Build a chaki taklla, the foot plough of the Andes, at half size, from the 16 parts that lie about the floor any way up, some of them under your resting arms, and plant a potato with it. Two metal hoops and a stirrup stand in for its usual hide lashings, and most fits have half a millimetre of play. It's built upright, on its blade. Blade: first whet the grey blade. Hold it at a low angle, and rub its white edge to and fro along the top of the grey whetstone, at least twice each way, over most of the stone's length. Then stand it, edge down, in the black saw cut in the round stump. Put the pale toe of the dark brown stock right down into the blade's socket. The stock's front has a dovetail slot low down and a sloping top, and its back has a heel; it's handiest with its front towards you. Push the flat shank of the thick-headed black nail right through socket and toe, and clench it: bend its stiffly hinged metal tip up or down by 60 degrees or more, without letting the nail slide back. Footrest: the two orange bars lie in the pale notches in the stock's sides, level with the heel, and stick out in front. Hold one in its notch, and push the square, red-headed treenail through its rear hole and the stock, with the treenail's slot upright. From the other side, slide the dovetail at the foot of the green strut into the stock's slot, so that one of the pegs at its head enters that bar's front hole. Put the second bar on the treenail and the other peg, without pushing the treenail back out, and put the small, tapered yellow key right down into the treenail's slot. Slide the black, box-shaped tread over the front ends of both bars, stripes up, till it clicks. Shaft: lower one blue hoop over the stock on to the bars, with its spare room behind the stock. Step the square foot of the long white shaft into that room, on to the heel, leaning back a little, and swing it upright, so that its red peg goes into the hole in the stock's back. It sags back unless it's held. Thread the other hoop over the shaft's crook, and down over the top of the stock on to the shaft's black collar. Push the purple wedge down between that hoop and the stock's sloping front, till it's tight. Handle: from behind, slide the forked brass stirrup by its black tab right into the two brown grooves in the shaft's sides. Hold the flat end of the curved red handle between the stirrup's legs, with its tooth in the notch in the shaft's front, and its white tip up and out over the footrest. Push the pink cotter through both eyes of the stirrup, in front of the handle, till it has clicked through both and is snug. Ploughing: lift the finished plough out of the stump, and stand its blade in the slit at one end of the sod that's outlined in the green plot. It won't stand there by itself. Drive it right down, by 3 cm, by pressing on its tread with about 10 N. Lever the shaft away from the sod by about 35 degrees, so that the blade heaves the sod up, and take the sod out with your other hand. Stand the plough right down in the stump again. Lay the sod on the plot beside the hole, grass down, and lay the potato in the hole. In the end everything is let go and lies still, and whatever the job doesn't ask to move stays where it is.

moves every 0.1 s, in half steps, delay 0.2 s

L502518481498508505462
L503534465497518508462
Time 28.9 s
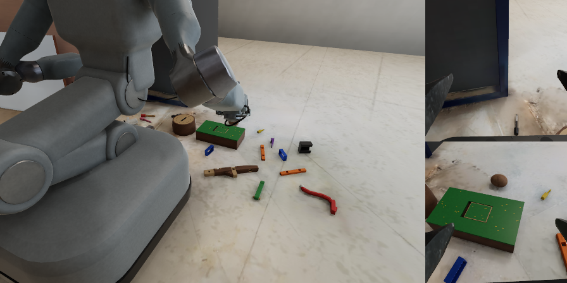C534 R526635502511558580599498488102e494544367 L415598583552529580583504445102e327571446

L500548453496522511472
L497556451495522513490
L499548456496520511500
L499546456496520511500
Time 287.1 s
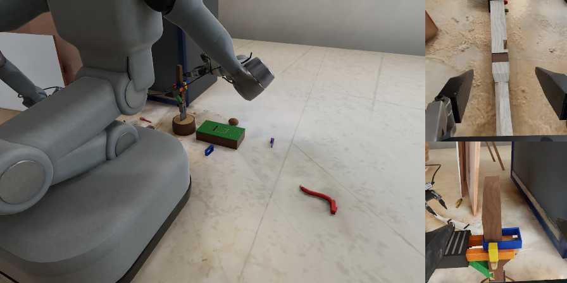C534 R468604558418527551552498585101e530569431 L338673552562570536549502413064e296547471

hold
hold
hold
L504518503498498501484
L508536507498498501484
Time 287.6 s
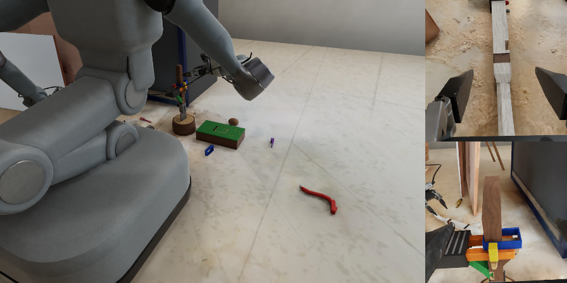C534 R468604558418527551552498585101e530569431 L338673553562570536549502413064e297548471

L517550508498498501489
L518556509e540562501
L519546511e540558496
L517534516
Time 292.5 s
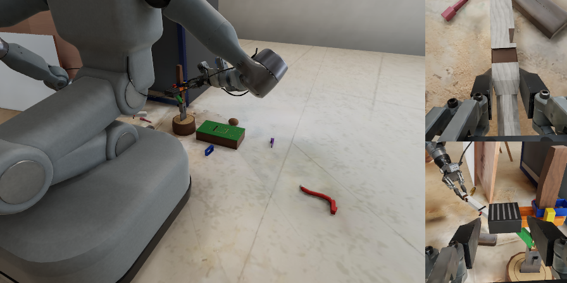C534 R466610533419530550551497586050e533557410 L361661553557580520521509403024e293541473

R442534452496498495500 L548466489502524510490
R460520468 L532478489501514506490
R460520472499498498500 L533482485501514506490e491482528
R452528469499498494500 L536482483501518511490e490480540
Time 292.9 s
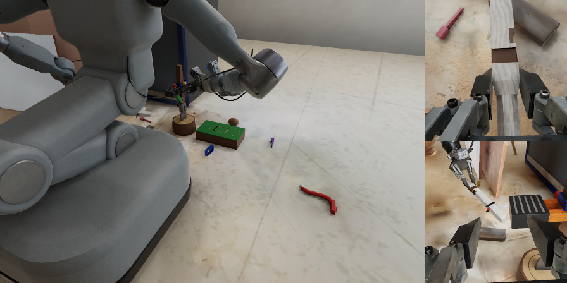C534 R459615526420534549551496586050e532556406 L368656553553583515509512401024e291538478

R437532457496496495500 L548474484501522511490
R459518473e482512484 L532482489501514506490
R459524484499498498500e476522491 L531486492501516506490
R450536488499498494500 L536488487501520511490
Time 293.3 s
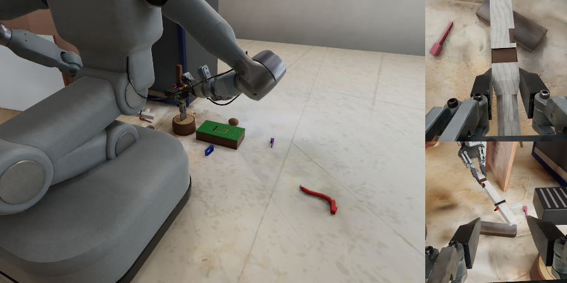C534 R451621520421538548550495587050e530556404 L375652550549587509496512401024e290535485

R437542483496498495500 L549478490501522511490
R456524487 L533486491501514506490
R461528503498498496500 L531490492501514506490
R457542516498498492500 L535494486501518511490e514536516
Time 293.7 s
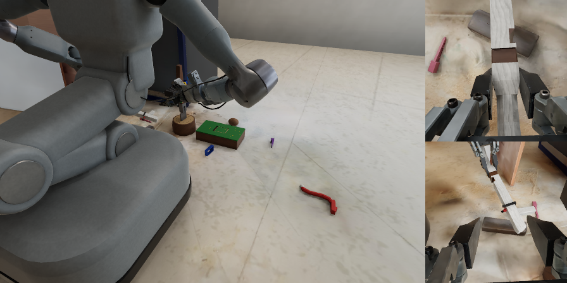C534 R442628518422541546548494587050e525562403 L382649549544590504483512402024e290535492

R444546522497498493500 L549486490502522510490e521550512
R467530514 L537488494502512504490
R472528520498498496500 L531492496502512504490
R466544531497498493500 L529498491500516509490e526552503
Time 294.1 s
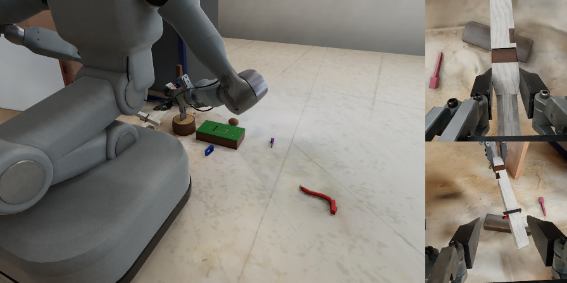C534 R433635520423546545547493588050e520569407 L388648547538593500471512405024e293541496

R454546539497498493500 L541492489500518509490e533566500
R471530523 L532492494502510504490
R475526518498498496500 L522494499501506502490
R474532521 L514500496500506504490e522540485
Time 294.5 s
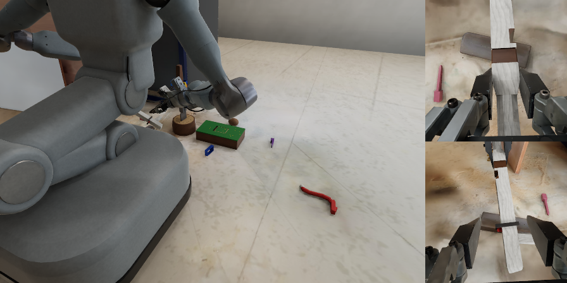C534 R426642527425550543546492589050e514576414 L395646545532595497460510409024e298551496

R468528522498498496500 L516498497502506504490e526548476
R477528517 L518496496500504500490
R480520514 L512494501
R485516509499500498500 L506498499e521532475
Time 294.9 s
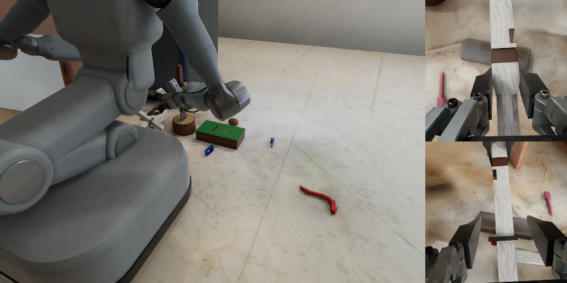C534 R422647530426552542545491589050e511580419 L397647544529595495456509411024e301557495

R486512507 L503500496e525538464
R486510507
R485512505
R486510504 Le514518482
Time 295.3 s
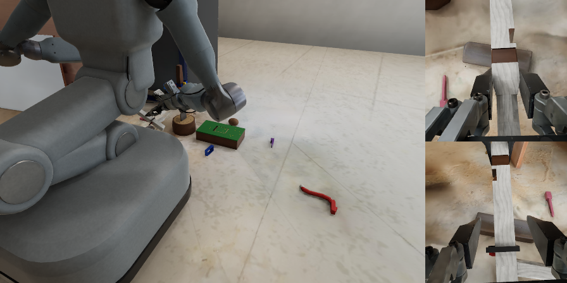C534 R419650533426553542545491589050e509582421 L398646545529595495455509411024e304561491

R487510506 Le517522479
R489508505
R492504502
R496502500
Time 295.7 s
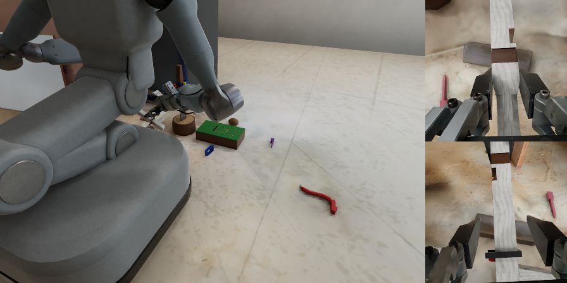C534 R417652534426553542545491589050e507583423 L398646545529595495455509411024e306564488

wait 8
R487508506499498498493
R477516513499498498493
R476516514498498501495
R487512506
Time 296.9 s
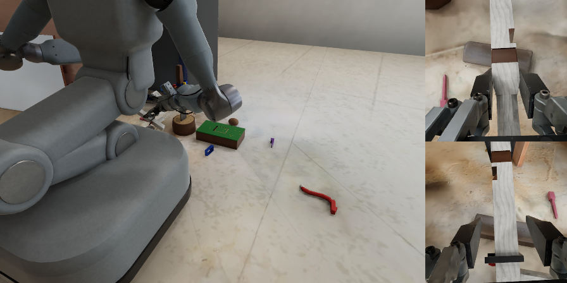C534 R415653535426554541544491589046e506584424 L398646544529595495455509411024e306564488

R491510504
R488510503
R487508506
R492506506
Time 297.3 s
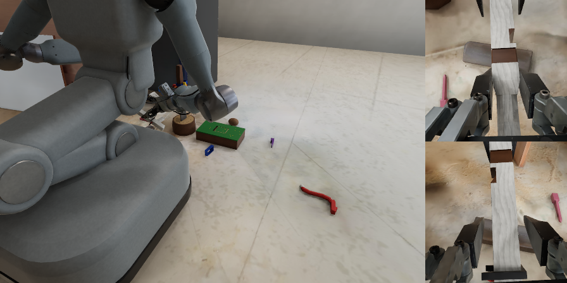C534 R412656537426554540543492590043e503586428 L398646544529595495455509411024e306564488

R492506506
R489508505
R489508505
R495504503502500499460
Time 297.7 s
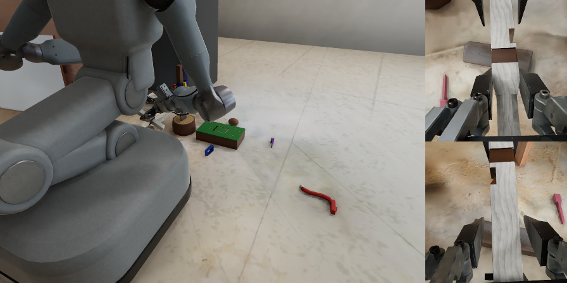C534 R410657538426554540543492590043e502587429 L398646544529595495455509411024e306564488

R498502501502500499460
R499498498500498500469
R499498498500498500477
R499498498500500500477
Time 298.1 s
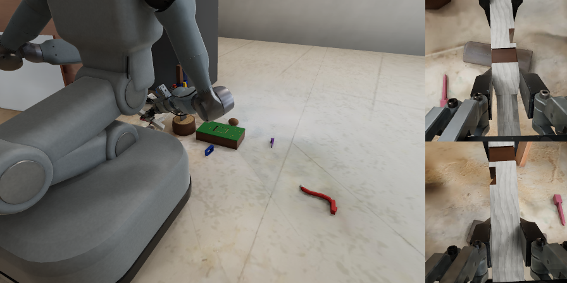C534 R409658538426554541543491590024e501588430 L398646545529595495455510411024e306564488

R498500496498500501477
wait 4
L500500500500502500520
L501500502500502500520
L501500502500500500516
L499500503501500502505
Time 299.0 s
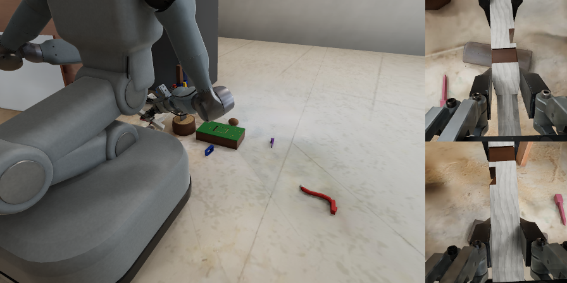C534 R409658538426554540543492590024e501588430 L398646544530595495455510411038e306564488

hold
hold
hold
L495486503
